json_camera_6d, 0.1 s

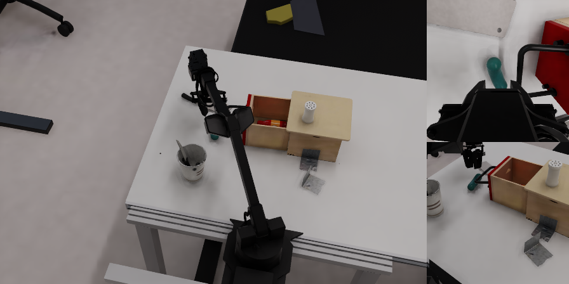R -6 -86 1400, 17 85 49, 93 2 -36, 32. Camera 1118, -1 -62 -79
{"arm": {"position": [-0.006, -0.086, 1.400], "rotation": [0.316, -0.520, 0.794, 0.933, 0.018, -0.360], "gripper": 0.032}}

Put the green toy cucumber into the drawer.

{"arm": {"position": [-0.008, -0.078, 1.408], "rotation": [0.235, -0.523, 0.820, 0.947, -0.069, -0.315], "gripper": 0.032}}
